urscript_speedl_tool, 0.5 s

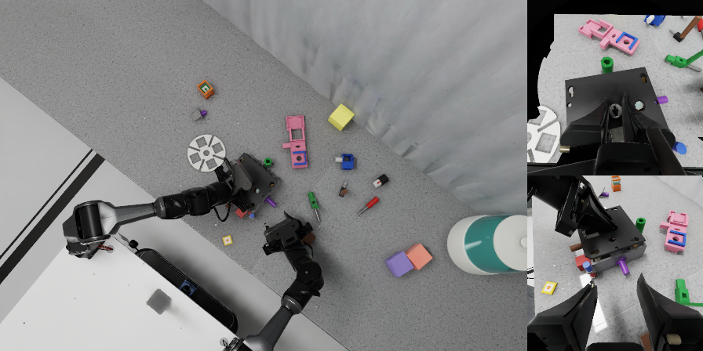R 52 1417 102, -36 64 68, 88 -1 48, 53. L -35 1427 216, 55 74 38, 57 1 -82, 18. Camera 1503, 1 99 16, 100 -1 0

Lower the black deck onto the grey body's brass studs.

speedl(in_tool([0.000, 0.000, 0.000, 0.00, 0.00, 0.00]), a=5) # right
rq_move(118) # right
speedl(in_tool([-0.005, 0.007, -0.001, -0.03, -0.01, 0.00]), a=5) # left
rq_move(255) # left
